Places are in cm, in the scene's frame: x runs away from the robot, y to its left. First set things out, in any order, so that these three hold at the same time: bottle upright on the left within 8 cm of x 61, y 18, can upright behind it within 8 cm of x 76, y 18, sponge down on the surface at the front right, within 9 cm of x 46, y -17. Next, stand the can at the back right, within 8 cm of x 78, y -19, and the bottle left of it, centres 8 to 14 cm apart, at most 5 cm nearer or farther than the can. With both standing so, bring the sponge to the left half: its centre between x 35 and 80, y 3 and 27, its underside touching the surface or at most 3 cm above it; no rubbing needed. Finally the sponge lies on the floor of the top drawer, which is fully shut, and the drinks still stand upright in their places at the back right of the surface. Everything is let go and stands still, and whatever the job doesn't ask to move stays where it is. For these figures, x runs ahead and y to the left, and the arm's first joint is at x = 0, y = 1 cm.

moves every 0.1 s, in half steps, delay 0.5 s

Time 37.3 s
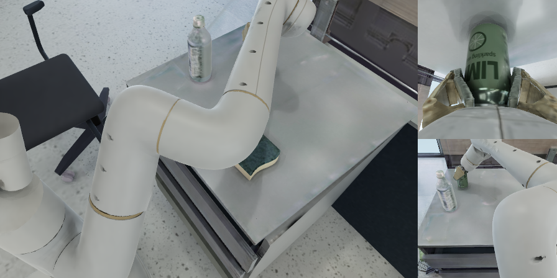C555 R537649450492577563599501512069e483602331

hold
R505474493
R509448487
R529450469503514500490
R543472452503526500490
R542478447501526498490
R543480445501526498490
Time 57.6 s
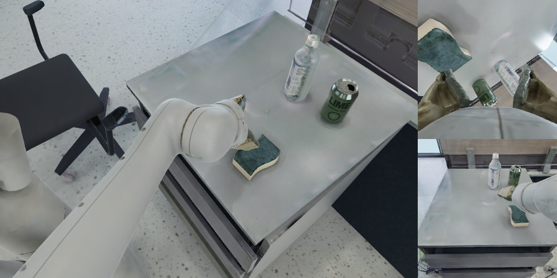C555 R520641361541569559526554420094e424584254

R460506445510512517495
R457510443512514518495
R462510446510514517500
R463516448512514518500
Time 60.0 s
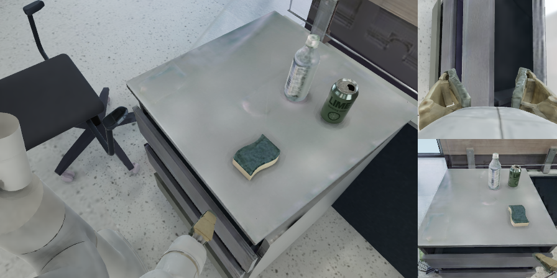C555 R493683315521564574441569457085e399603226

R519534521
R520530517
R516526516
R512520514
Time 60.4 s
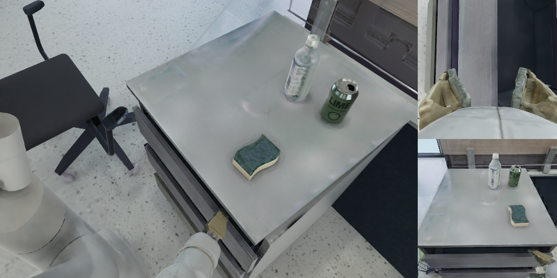C555 R500693320521564574441569458085e414603227

R510518510
R509516509
R507514507
R505512506
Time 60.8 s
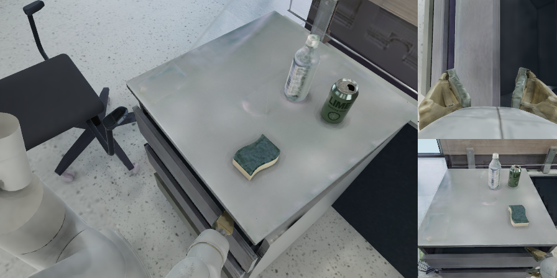C555 R505699324521564574441568457085e424603230

R507510505
R507510505
R505508506
R505506506
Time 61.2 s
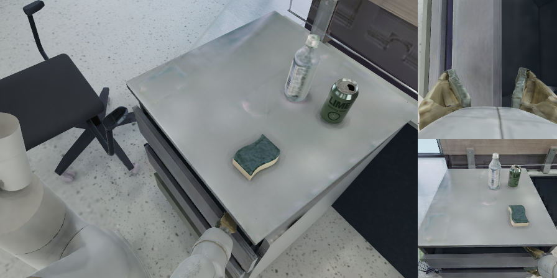C555 R507702326521564574441568457085e429603231

R503504502501500498460
R502502501500500500460
R500502500500500500460
R499502502500500500460
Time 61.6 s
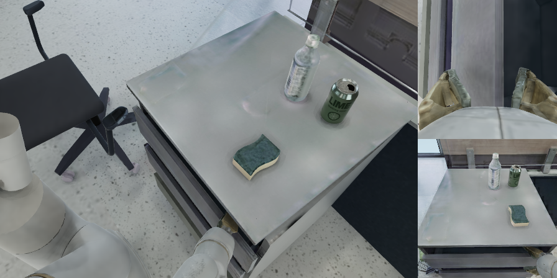C555 R508704326521564574441568457085e431603232

R499502502500500500460
R498502499500500500462
R498502499500500500462
R497502500500498500462
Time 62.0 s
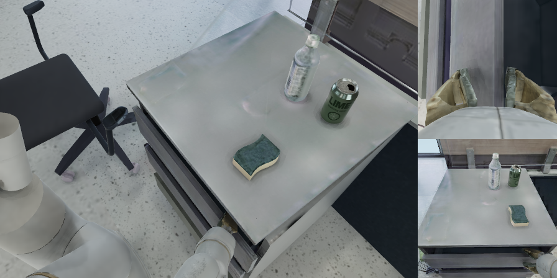C555 R508705327521564574441569457046e432603233

hold
hold
hold
hold
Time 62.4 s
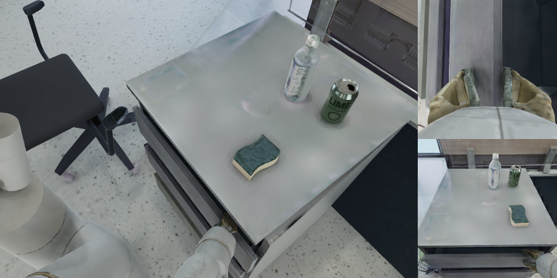C555 R509704327521564574441569457039e432603233

hold
R480502486498500503490
R461502472495500507490
R443502460493500510490
R437502454493500510490
R447504460494498508464
R447504460494498508465
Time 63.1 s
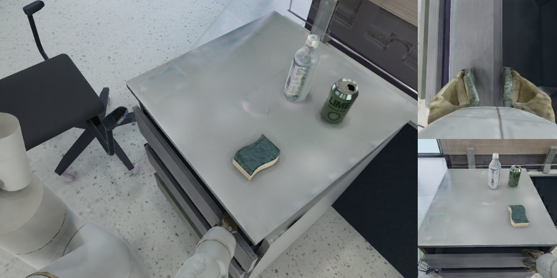C555 R508704327521564574441568457039e431603232

R442504457493500510465
R447504460493500510490
R447504460493500510490
R441504456491500509490
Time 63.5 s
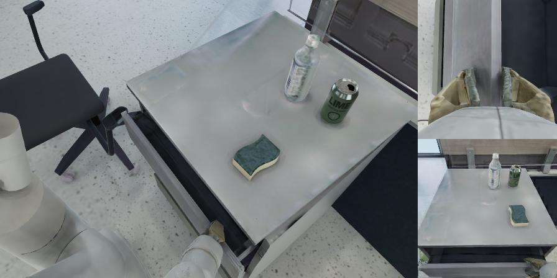C555 R499704320517568572438564455036e421603229

R445504459493500510490
R454506465494500508490
R460506470494502508490e457510492
R462506471495502507490
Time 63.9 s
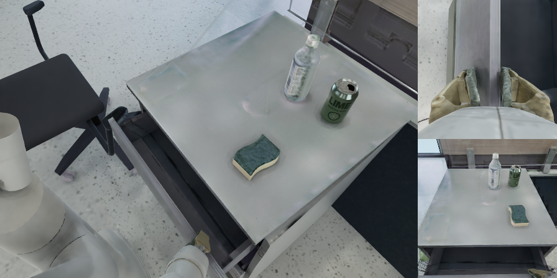C555 R489704313513571569435559452033e411603227

R468506475497500505490
R473506479497500505490
R478506482497500505490
R481506485
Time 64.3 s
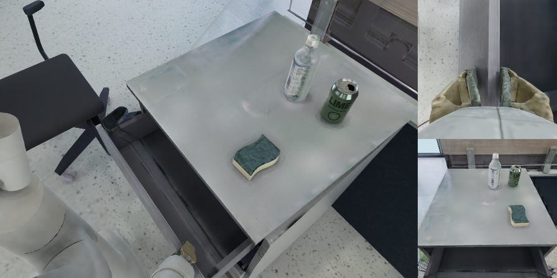C555 R480704306510574566432553450030e401604226

R483506486495500504490
R485506487
R486506488
R486506488
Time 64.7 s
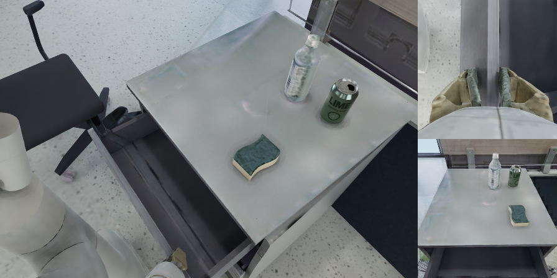C555 R475704303508576565430551449029e394605225

R485506487
R488506489498500503490
R493506493498500503540
R495506497498500503540
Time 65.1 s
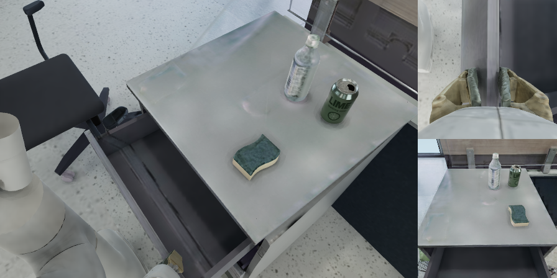C555 R473703301507577564430549449029e392605225

R497502498499502502535
R502498501502502501515
hold
hold
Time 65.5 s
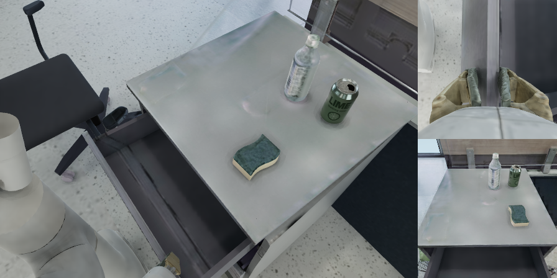C555 R471704300506577563430548448032e390606225

hold
hold
hold
hold
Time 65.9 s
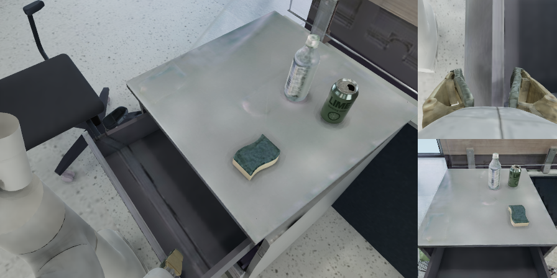C555 R470705299505578563429547448069e390605225

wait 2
R489476492
R480452483
R481424485498498496500
R488406489496496495500
R512418511492484490506
R532438527489474488506
R540450540485466487508
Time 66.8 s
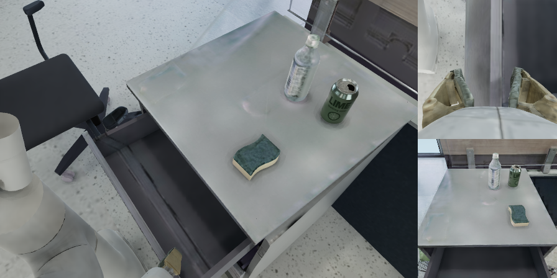C555 R469701299505577563429547448069e388605226

R545454544485466487505
R547456548485466487507
R547458548486466488505
R546458547486466488507
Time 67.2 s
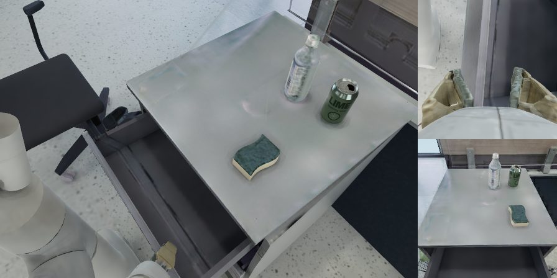C555 R469685299504580561436548441073e381603230

R548460546485468487505
R550460547485468487507
R549462549485466487505
R547466548486468488507
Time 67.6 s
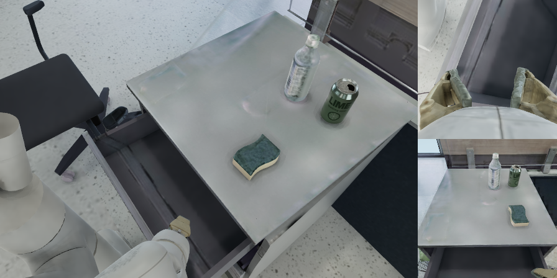C555 R478675307499585552457546423082e396597234

R546468547488470489505
R531480532490480493500
R531482532490480493505
R541476536488474489505
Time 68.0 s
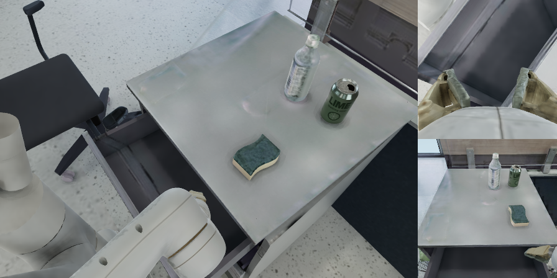C555 R488666316496591542481541411091e410591240

R531482532491480491500
R533482533491480491505
R542476537488474489505
R533484533492480494500
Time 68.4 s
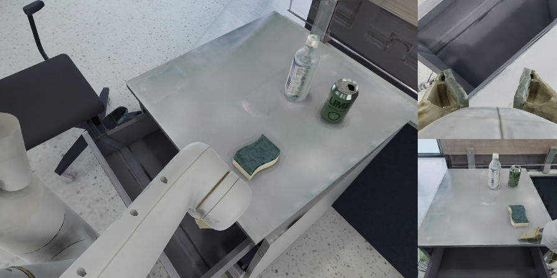C555 R497660324496594534501534406097e422588247

R533486533490480493505
R544480538488474489505
R532486535491480491500
R533488533490482493505
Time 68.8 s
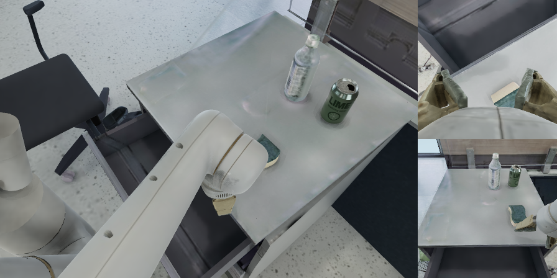C555 R504656330498596527519527405104e431586254

R540482533490476490500
R534488536491480491500
R528490527492484494500
R526490523492484494500
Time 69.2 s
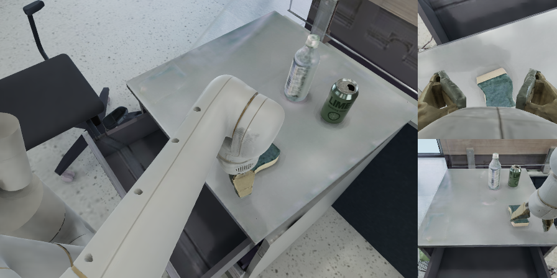C555 R512652337501598520536518408109e440584262

R524492522493488495500
R517494517495490497500
R515494513495492497500
R508498506497496498500
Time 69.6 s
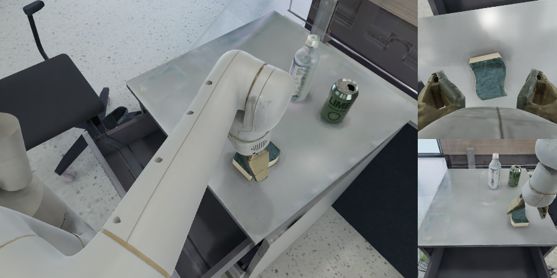C555 R519649343504599514549510414114e446583270

R507498505498496499506
R509496504497494498506
R508498506497494498500
R508498506
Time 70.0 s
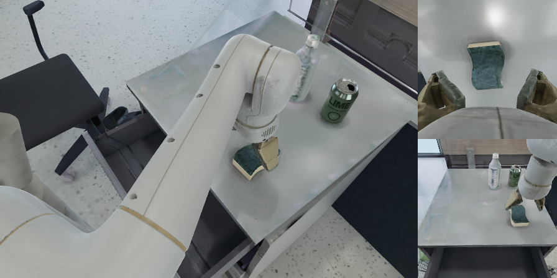C555 R523647347506599511557505418114e450583275

R509496504498496499500
R508498506497496498500
R505498503
hold
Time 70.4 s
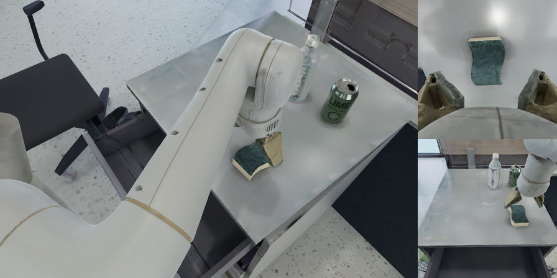C555 R525646349507599510560503420119e451583277

hold
hold
hold
R503526500
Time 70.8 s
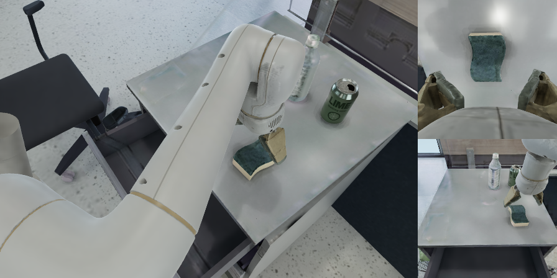C555 R526645350508599509562502421119e452583279

R506550502
R506558502498498499487
R504548501498498499487
R503540500500500500493
R503532500
R501524498
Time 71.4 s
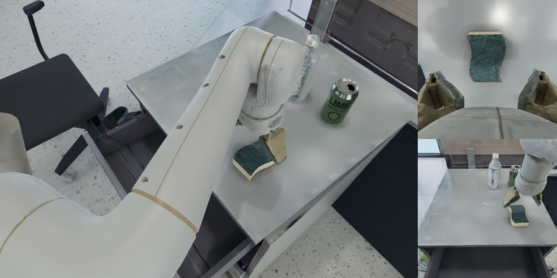C555 R527648351509599509562502421119e453583279

R501518498500500500491
R501516498500500500491
R500514500500500500495
R500514500
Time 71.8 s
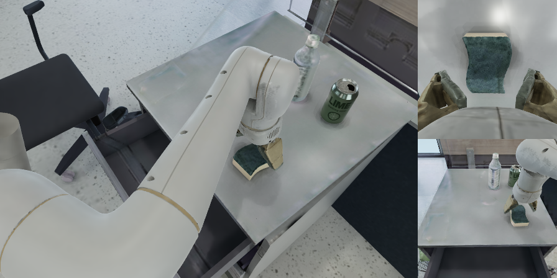C555 R528657351509599508562501422107e453583280

R500512500
R501512498
R501512498
R501508498
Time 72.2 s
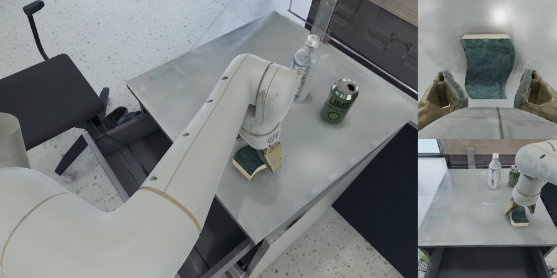C555 R528661351509599508562501422099e454583281

R501504498500500500460
R500502500500500500460
R500502500500500500460
R501502498500500500460
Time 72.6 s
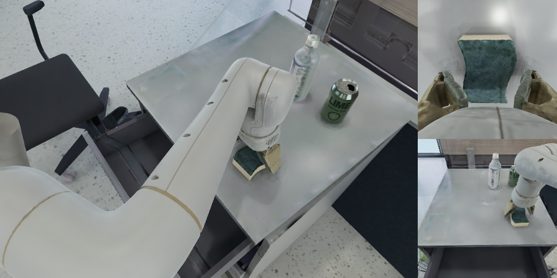C555 R528663352509599509562501422099e454583281

R501502498500500500460
R498500499500500500460
R498500499500500500460
hold
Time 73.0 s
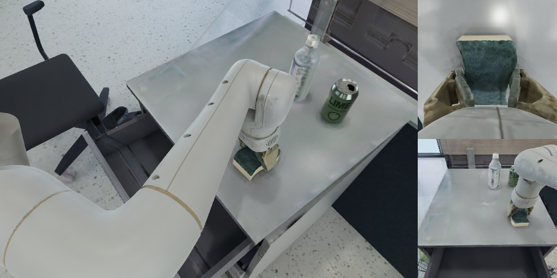C555 R528664352509599508562501422063e454583281

hold
hold
hold
R497474505
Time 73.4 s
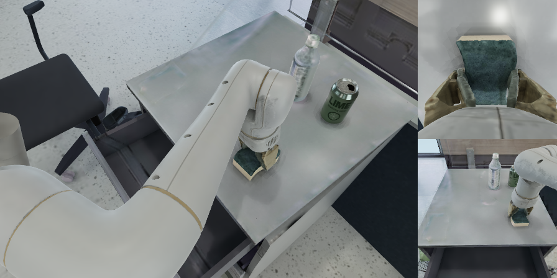C555 R528664351509599508562501422060e454583281

R491450509
R474456530
R457472548
R453482550
R451490549500500500490
R448496549
R448498554
R448498554
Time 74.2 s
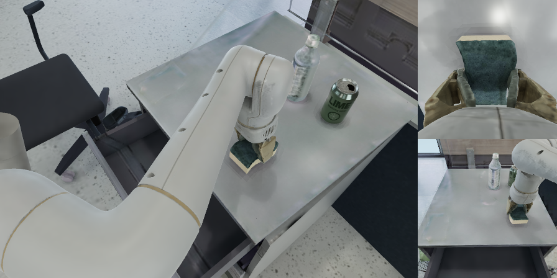C555 R525657355509599508562501421060e454583280

R446500553
R447500551500500500490
R446498553
R445498554
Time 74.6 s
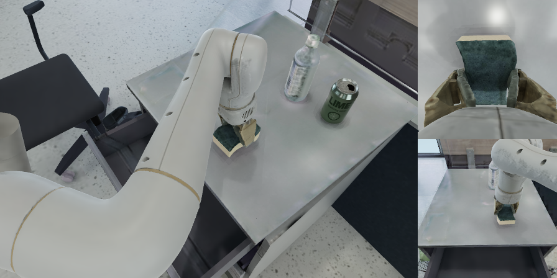C555 R515656364509599508561501421060e454583282

R446500553
R446500553
R446500553498500499490
R449500552
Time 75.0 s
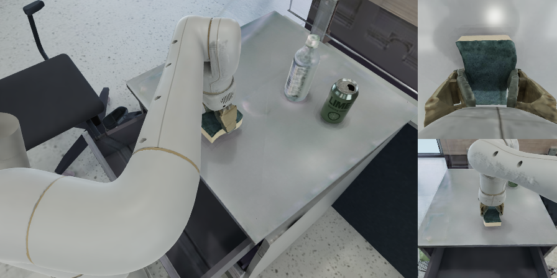C555 R505656375509599508560501420060e456583285

R467502533
R474512526
R477520526
R474522526
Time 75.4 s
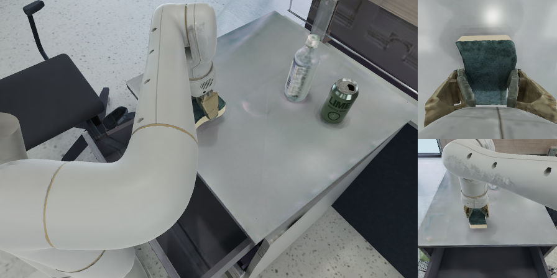C555 R494655385509599508560501420060e458583290

R481518521
R484514516
R491516509
R497516505
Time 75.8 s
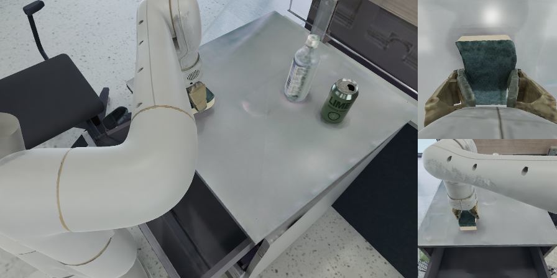C555 R487657391510599508559501420060e459583295

R498516503
R498514503
R498512503
R499512502
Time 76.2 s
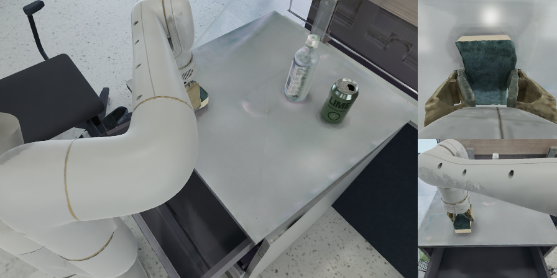C555 R484660395510599508560501420060e460583297

R499512502
R499510502
R500506503
R500504503
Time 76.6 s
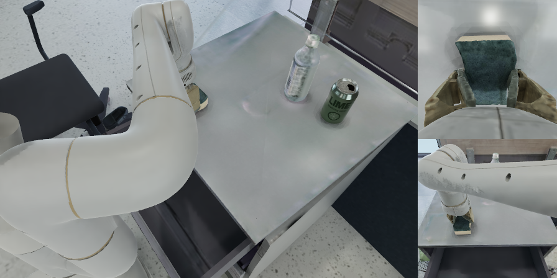C555 R484662395510599508560501420059e460583298

hold
hold
hold
hold
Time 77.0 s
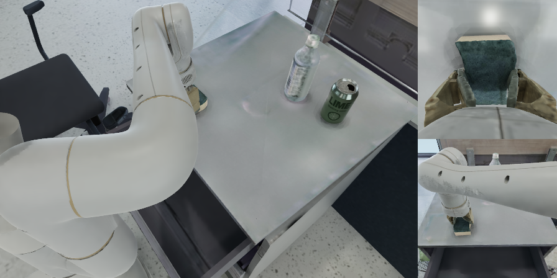C555 R483664395510599508560501420059e460583298

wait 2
R498470496
R493442493
R474446474
R458466456
R451476444
R470482462
R470490462
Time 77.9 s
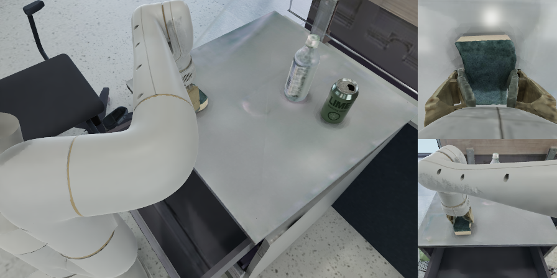C555 R483661395510599507560500420059e460583298

R458496451
R453494442502500501490
R467494457
R467494457
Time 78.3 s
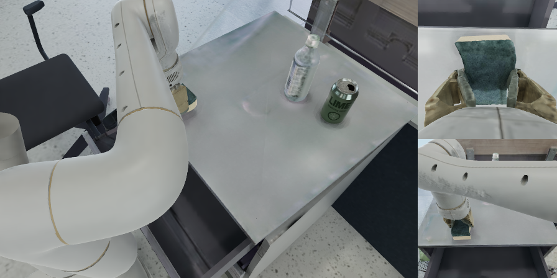C555 R476655387510599508560500420059e457583289

R457498450
R453496442e461506441
R467496457e465502456
R473516462
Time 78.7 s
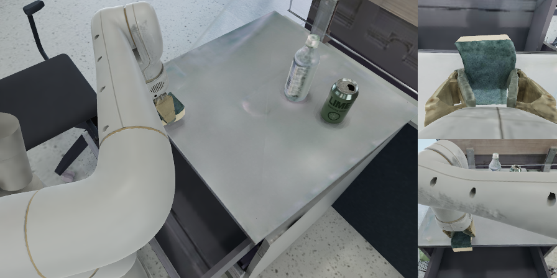C555 R468654379509599508560501420059e454584280

R467534457
R461540451
R477524467
R490536483
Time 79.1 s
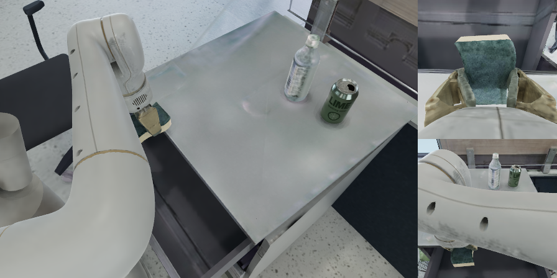C555 R460654370509599508560501420059e449585271

R494558491
R495572487
R495548489
R499548494
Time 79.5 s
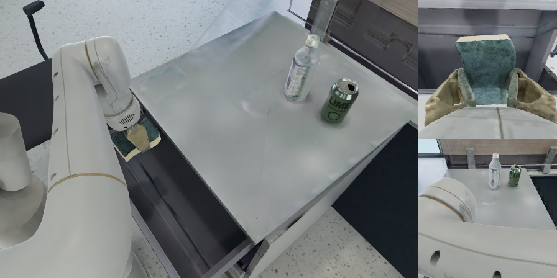C555 R453660362509599508560501420059e444587264

R500562500
R502574497
R501552498
R503552500
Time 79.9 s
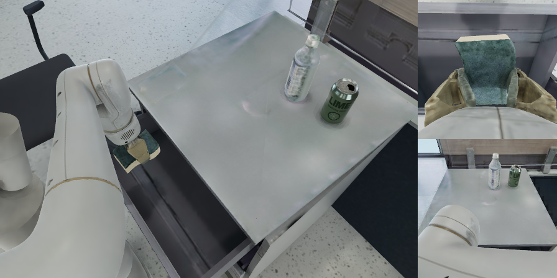C555 R452672360509599508560501420059e443587263

R505564503
R507574500
R504552498
R506552499
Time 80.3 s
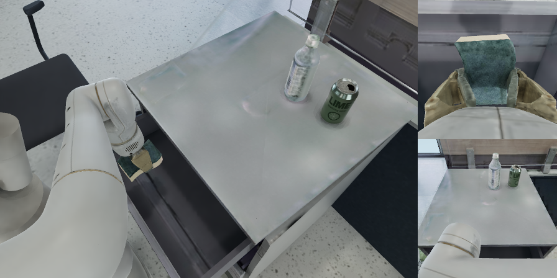C555 R452683360509599509560502420058e444586265

R509564504
R510576502
R507554500
R506548499
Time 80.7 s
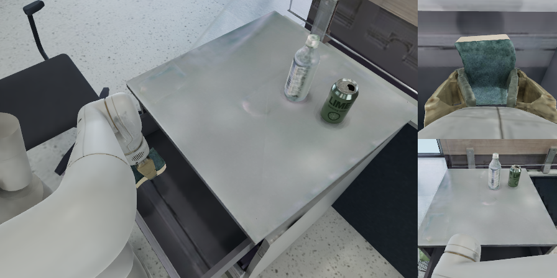C555 R453695361509599509560502420058e446585272

R505550503
R504550501
R504540501
R504532498
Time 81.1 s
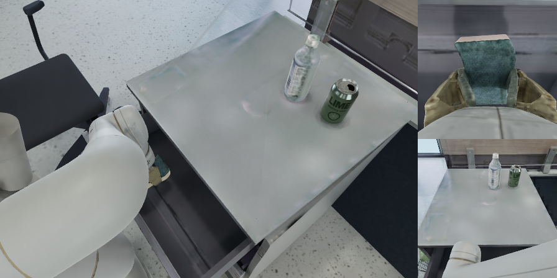C555 R455708362509599509559502420058e449583281

R501526498
R501522498
R498518499
R500514497
